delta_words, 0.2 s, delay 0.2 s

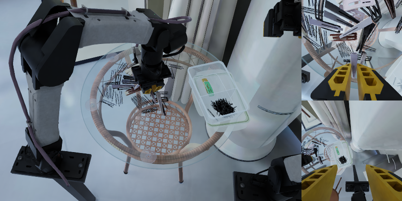R 312 386 439, 7 89 45, 99 -3 -11, 60. L 0 627 452, -3 100 -1, 94 3 33, 9. Camera 695, 0 84 55, 100 0 0

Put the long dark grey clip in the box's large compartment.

R right 0 tipaway 0 L right 28 up 36 away 8 tipaway 2 cw 7 tipright 4 close 4
